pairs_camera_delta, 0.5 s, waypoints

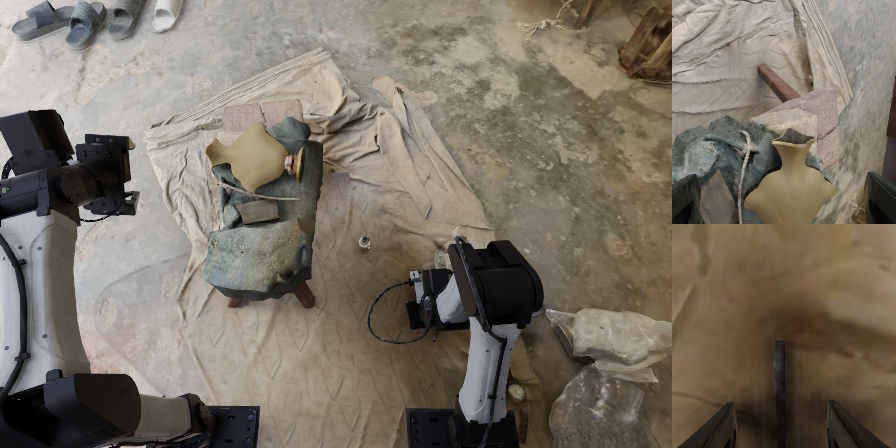R 222 228 1010, -3 18 98, 98 -17 6, 45. L -362 -94 676, 0 -28 96, 6 -96 -28, 82. Camera 1031, 0 -41 -91

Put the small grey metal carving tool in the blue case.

R: position x=+0 y=+6 z=+4 rotation rx=+0.0 ry=-0.4 rz=+0.2 grip=-1 | L: position x=+0 y=+0 z=-1 rotation rx=+0.0 ry=+0.5 rz=+0.4 grip=+1
